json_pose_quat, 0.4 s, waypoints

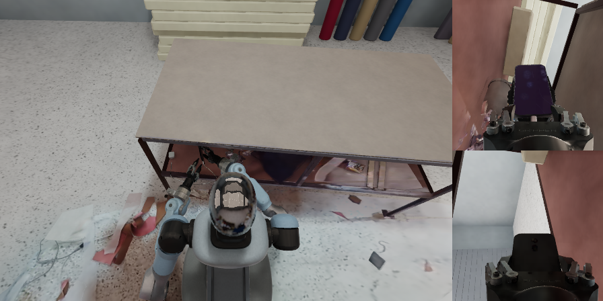R 546 162 163, 64 73 -25, -14 -20 -97, 75. L 452 164 174, 92 -38 -1, 9 19 98, 60. Camera -172 29 1271, 54 -2 -84, -1 -100 1
{"right": {"position": [0.546, 0.162, 0.163], "rotation": [0.572, -0.743, 0.268, -0.223], "gripper": 0.075}, "left": {"position": [0.452, 0.164, 0.174], "rotation": [0.622, 0.546, 0.457, 0.325], "gripper": 0.060}}

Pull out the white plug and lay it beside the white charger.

{"right": {"position": [0.545, 0.162, 0.163], "rotation": [0.572, -0.745, 0.261, -0.224], "gripper": 0.033}, "left": {"position": [0.436, 0.146, 0.180], "rotation": [0.622, 0.548, 0.455, 0.325], "gripper": 0.028}}
